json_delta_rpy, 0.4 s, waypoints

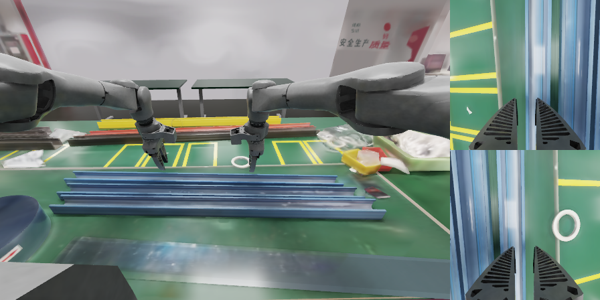R 436 -69 105, 26 -1 -97, 97 -1 26, 37. L 442 331 109, 26 -1 -97, -97 2 -26, 37. Base. Camera -240 30 576, 87 3 -50, 2 -100 -1

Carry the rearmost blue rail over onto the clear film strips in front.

{"right": {"position": {"x": 10.2, "y": -3.0, "z": -39.0}, "rotation": {"roll": 0.3, "pitch": -1.9, "yaw": -0.5}, "grip": 0.32}, "left": {"position": {"x": 10.9, "y": 1.0, "z": -43.2}, "rotation": {"roll": 0.4, "pitch": -2.3, "yaw": 0.1}, "grip": 0.32}, "base": {"forward": -0.1, "left": 0.1, "turn_left": 0.0}}
